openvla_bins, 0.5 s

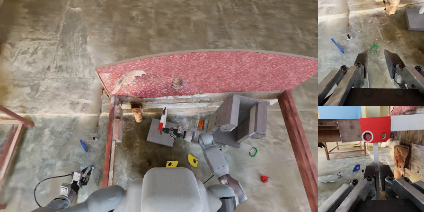R 19 158 1255, -97 -22 10, 24 -89 39, 8. L -440 396 1169, 18 -37 91, 98 18 -12, 29. Camera 1549, 0 -40 -91

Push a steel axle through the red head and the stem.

128 128 128 128 128 128 0 115 166 153 131 124 126 71
